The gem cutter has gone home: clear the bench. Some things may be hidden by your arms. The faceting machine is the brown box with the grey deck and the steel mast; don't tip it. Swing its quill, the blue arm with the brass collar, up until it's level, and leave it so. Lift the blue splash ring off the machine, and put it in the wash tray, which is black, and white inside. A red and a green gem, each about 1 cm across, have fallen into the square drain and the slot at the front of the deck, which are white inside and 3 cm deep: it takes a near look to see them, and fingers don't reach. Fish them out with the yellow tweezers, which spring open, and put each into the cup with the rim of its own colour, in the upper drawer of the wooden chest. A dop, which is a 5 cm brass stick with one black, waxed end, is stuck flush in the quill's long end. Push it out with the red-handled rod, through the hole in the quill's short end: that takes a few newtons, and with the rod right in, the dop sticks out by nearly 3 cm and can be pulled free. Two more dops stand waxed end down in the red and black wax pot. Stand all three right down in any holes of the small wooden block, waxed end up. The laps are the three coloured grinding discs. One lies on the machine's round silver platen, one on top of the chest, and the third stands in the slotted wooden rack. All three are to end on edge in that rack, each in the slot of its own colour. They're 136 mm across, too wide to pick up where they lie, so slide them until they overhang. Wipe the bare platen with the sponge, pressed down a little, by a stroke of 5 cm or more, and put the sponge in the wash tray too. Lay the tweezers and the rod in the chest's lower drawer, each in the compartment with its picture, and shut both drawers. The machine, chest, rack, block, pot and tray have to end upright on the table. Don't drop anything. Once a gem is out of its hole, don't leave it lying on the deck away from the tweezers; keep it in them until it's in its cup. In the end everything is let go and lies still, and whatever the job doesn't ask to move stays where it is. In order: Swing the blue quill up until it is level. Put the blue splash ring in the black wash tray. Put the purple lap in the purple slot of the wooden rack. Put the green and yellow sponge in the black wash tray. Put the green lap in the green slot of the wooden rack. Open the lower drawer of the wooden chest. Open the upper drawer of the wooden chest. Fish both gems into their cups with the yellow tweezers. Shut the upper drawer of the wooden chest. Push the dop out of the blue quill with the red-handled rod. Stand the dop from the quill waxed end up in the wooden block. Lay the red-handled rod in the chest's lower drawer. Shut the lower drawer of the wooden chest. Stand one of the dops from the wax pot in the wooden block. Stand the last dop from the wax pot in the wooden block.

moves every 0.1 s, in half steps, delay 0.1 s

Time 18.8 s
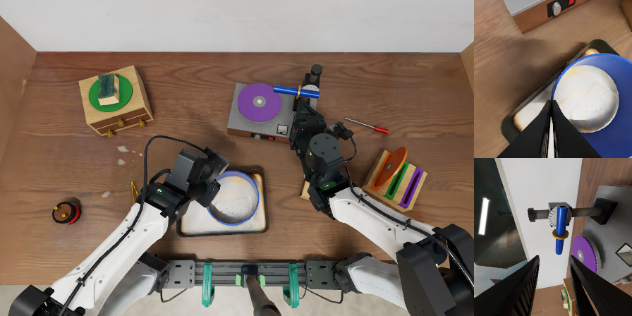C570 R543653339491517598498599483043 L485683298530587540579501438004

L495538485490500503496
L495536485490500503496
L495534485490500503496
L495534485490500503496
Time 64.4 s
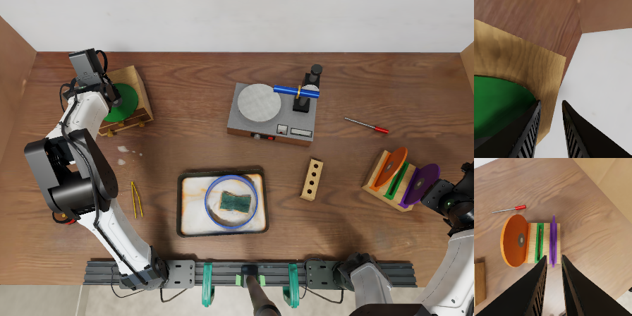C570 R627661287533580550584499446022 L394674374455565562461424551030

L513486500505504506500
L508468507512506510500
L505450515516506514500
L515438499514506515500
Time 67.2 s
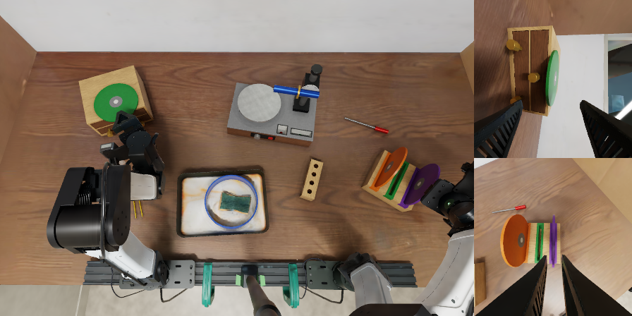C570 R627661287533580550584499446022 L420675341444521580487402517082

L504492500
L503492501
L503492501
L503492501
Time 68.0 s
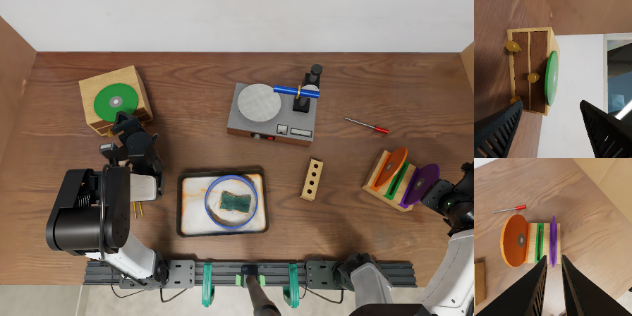C570 R627661287533580550584499446022 L420674341444521580488402517082

L495498504
L491496509
L487494520
L481486529504500500500
L478482537507500501500
L478484542
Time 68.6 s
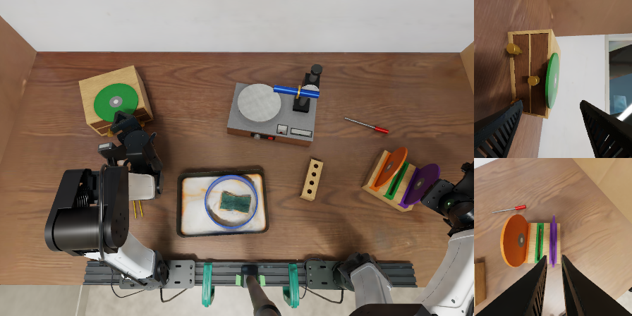C570 R627661287533580550584499446022 L418673342444521580488402517082

L480494541
L480502541
L481504538
L481504538
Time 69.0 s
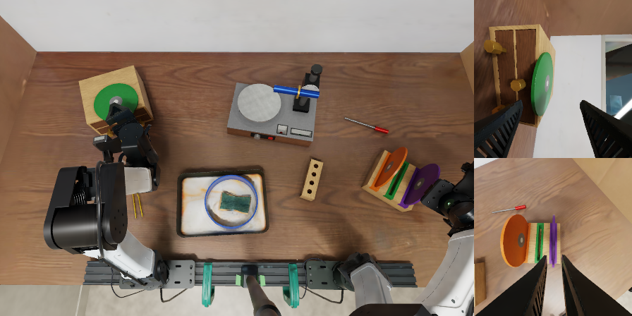C570 R627661287533580550584499446022 L416671346443520580488402515082

L485506532
L489506528
L492510520
L493510517
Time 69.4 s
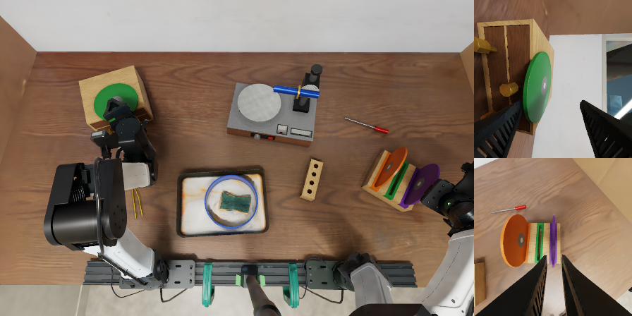C570 R627661287533580550584499446022 L414670349444519580488402515082

L492510515
L492508515
L492508515
L495506512
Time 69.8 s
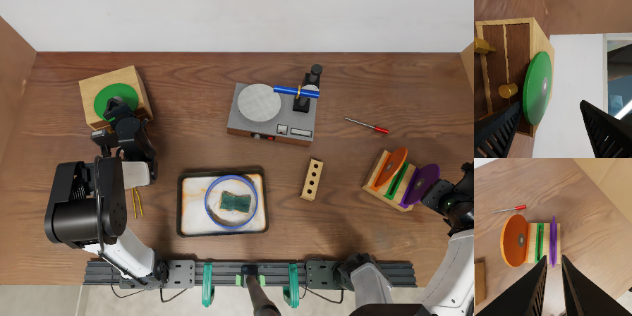C570 R627661287533580550584499446022 L414671350444520580488402516082

L499504507
L500502504
hold
hold
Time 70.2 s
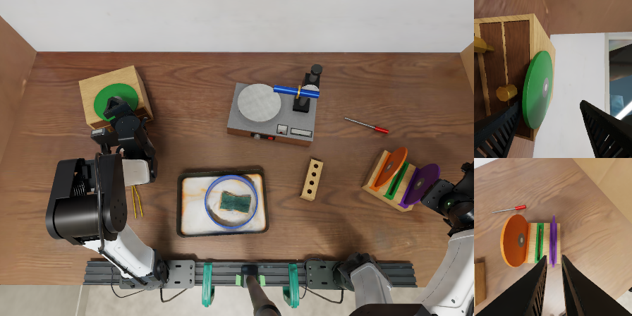C570 R627661287533580550584499446022 L413672351444520580488402516082

hold
hold
L500500500498500501460
L500500500498500501460
L500498500500500500460
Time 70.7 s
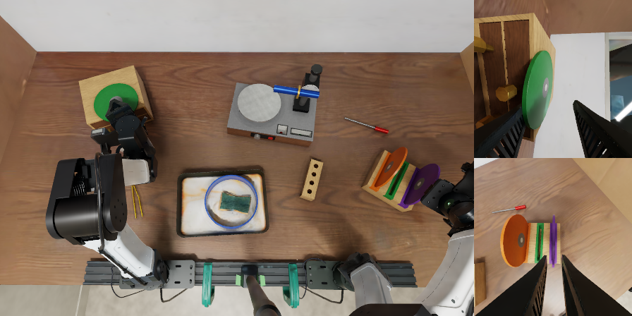C570 R627661287533580550584499446022 L413673351444521580488402518053

L498486501504500500460
L499480503507500501467
L498472505509500500489
L501500493499500498495
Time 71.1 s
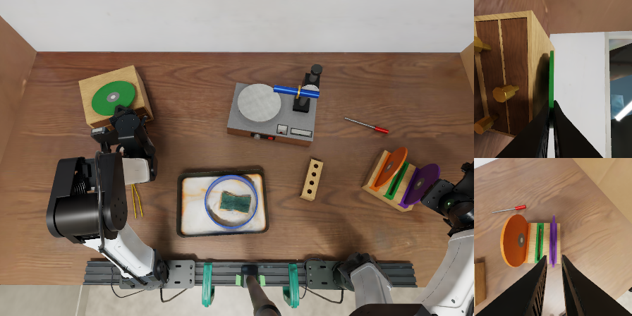C570 R627661287533580550584499446022 L413672352444520580488402516005

L499498494500500500495
L499498494500500500495
L505488491
L510478488502502499495
L514466482
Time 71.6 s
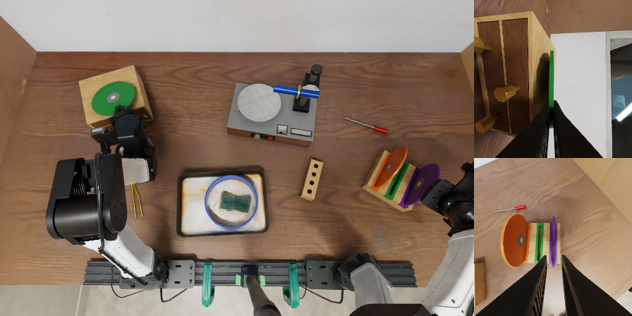C570 R627661287533580550584499446022 L413672351444521580488402518005

L517458480
L515460486
L513468489504500500495
L513484494
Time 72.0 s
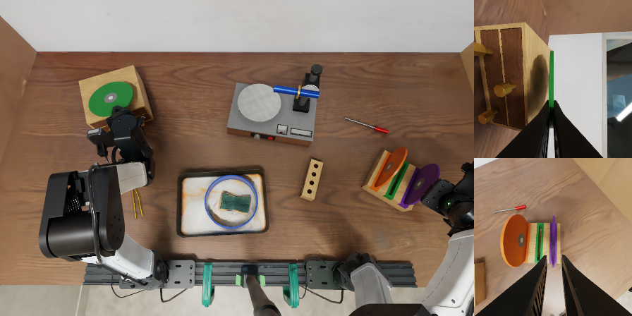C570 R627661287533580550584499446022 L414667348444522580488402518005

L512490497
L511488499
L511488499
L511488499
L511488499
L511490499
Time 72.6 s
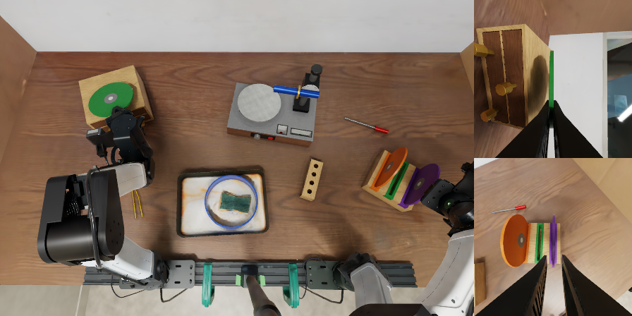C570 R627661287533580550584499446022 L414667348445522580488403519005

L506492499
L502494499
L497494499
L498496501
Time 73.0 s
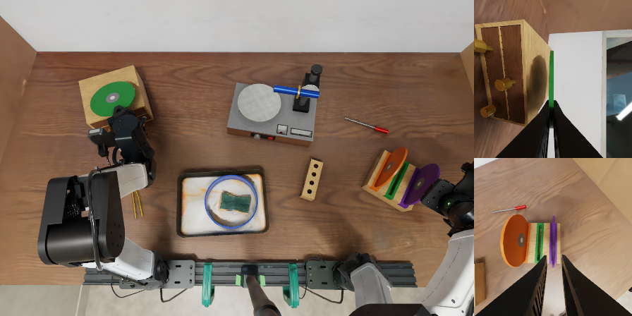C570 R627661287533580550584499446022 L415666348445522581488402518005

hold
hold
hold
hold
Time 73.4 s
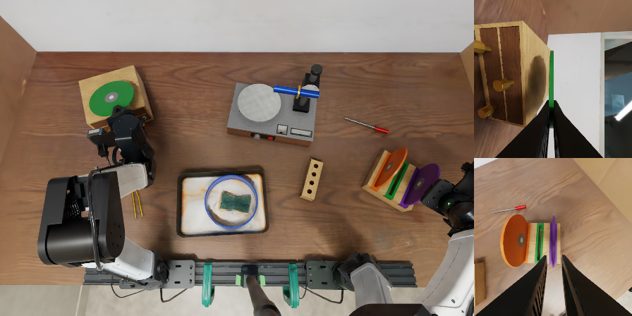C570 R627661287533580550584499446022 L415666348444521580488402517005

R486482513503496505500 L522490496502508499495
R470464526506494513500 L544478490504518498495
R444438541511492528505 L580462485505534496495
R422424554515490539505 L606454484504546494495
R394424561518490556507 L634452483501560493495
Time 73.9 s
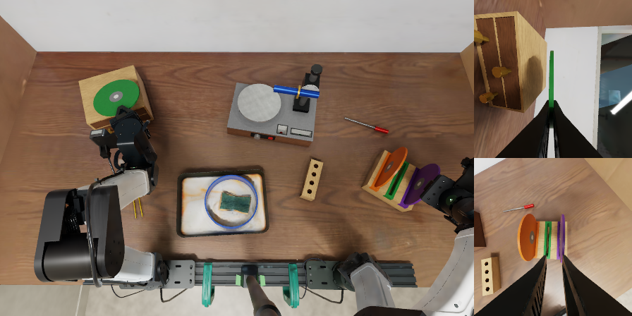C570 R621656289524583551585507448024 L422661345451519585489402516005

R376426565519490566506 L649454482500568491495
R363434565518492578508 L656456481500572491495
R356438566519494584506 L660458481500576491495
R348444563516494588508 L661462479497576490495
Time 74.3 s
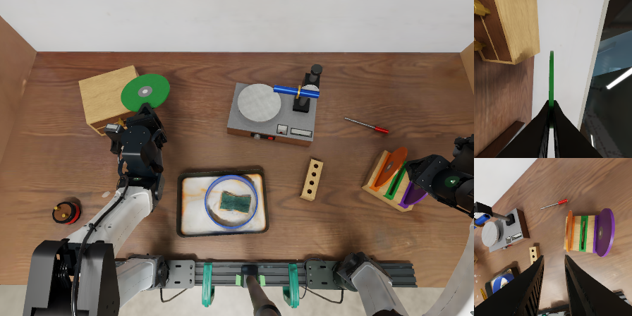C570 R601646298494582556582537455031 L445651342482519596490402517005

R342446560515492593506 L664464475496578491495
R338450555511492595508 L666456474497578490495
R337454553508492598506 L667442478502576490495
R334474544499492603508 L668426480505576488495
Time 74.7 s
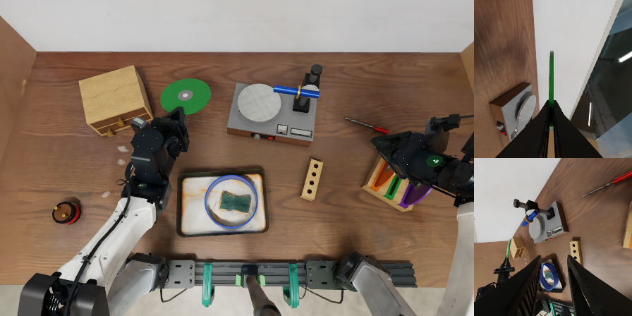C570 R578638309459566563563571467039 L469649337519524595493404525005

R335486532489492605506 L665422477505576488495
R352490526485492601507 L660426472505576488495
R370496521480492595505 L658432472503574487495
R406502517472496574500 L639456479498564492495
